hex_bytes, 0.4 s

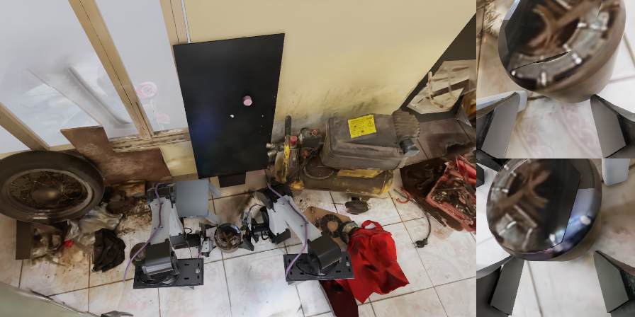R 27 1354 301, -89 45 -2, 14 32 94, 87. L -97 1362 306, 91 37 20, 4 38 -92, 87. Camera 1413, 1 89 46, 100 -1 0

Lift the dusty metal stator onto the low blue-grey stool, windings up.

8467C38418518117E600084781D8317C984681B000
